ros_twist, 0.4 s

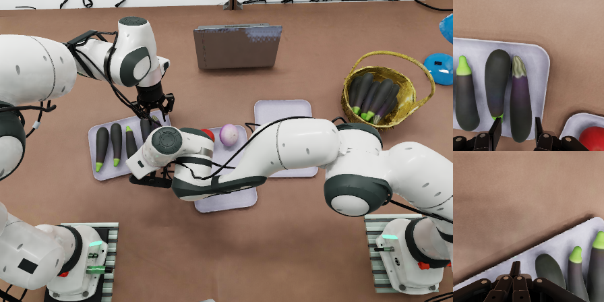R 265 309 49, 11 38 -92, 5 92 38, 0. L 407 276 103, -32 3 -95, 29 -95 -13, 45. Camera -28 45 1025, 32 0 -95, -2 -100 0

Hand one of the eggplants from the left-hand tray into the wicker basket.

right_twist: {linear: {x: -0.001, y: 0.001, z: -0.028}, angular: {x: 0.00, y: 0.00, z: 0.00}}
right_gripper: {position: 0.000}
left_twist: {linear: {x: 0.001, y: -0.011, z: -0.079}, angular: {x: 0.00, y: 0.00, z: 0.00}}
left_gripper: {position: 0.045}
